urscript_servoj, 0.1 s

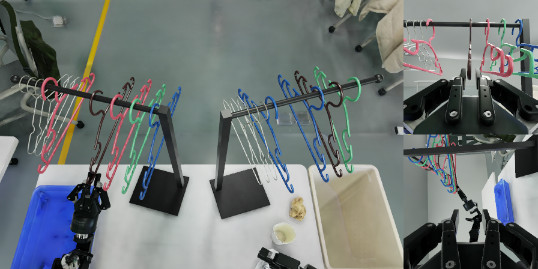R joints -17 -55 65 101 123 -35 -40, 259 -186 335, 48 88 -5, -8 -1 -100, 39. L joints -6 16 -77 -73 -46 -43 18, 459 314 403, 85 -21 48, -24 -97 2, 21. Camera 159 -25 1223, 48 2 -88, 2 -100 -1
servoj([-0.3018, -0.9670, 1.1309, 1.7585, 2.1445, -0.6170, -0.6931]) # right
rq_move(140) # right
servoj([-0.0980, 0.2814, -1.3471, -1.2797, -0.8066, -0.7505, 0.3181]) # left
rq_move(194) # left

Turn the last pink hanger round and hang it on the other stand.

rq_move(139) # right
servoj([-0.0974, 0.2817, -1.3441, -1.2806, -0.8064, -0.7548, 0.3167]) # left
rq_move(192) # left
